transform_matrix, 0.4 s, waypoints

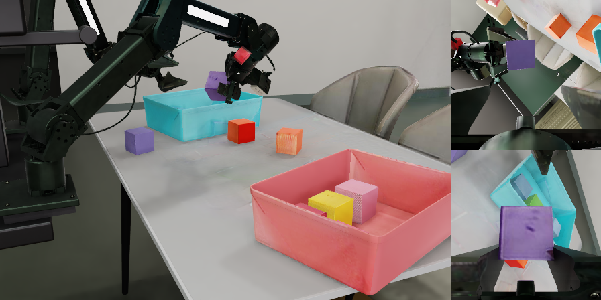R 490 96 186, 3 82 -58, 48 49 73, 49. L 399 217 210, 73 -67 -12, 46 61 -65, 97. Camera -32 -1060 415, 39 87 -31, 91 -41 0
right matrix: -0.876 0.482 0.032 0.490 0.301 0.492 0.817 0.096 0.378 0.725 -0.575 0.186; gripper: 0.049
left matrix: -0.509 0.457 0.730 0.399 -0.416 0.612 -0.673 0.217 -0.754 -0.646 -0.121 0.210; gripper: 0.097

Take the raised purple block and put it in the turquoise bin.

right matrix: -0.863 0.504 -0.023 0.474 0.226 0.427 0.876 0.118 0.451 0.751 -0.482 0.195; gripper: 0.005
left matrix: -0.505 0.468 0.725 0.393 -0.414 0.606 -0.679 0.205 -0.758 -0.643 -0.112 0.214
